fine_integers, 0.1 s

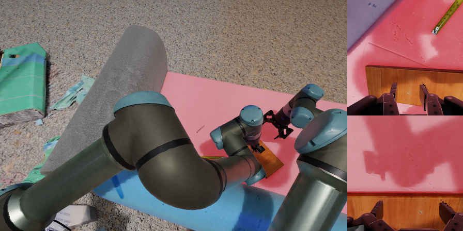R 712 -378 89, -18 16 -97, -66 -75 0, 87. L 583 -275 143, 4 -31 -95, 67 71 -21, 38. Camera 196 6 1024, 46 11 -88, 24 -97 0
71199,-37831,8923,-28423,10749,3513,8732,58260,-27493,14281,10584,27681,-4204,3766

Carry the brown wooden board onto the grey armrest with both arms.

71210,-37725,7996,-28430,10741,3518,8734,58439,-27156,12966,10535,27764,-4846,1
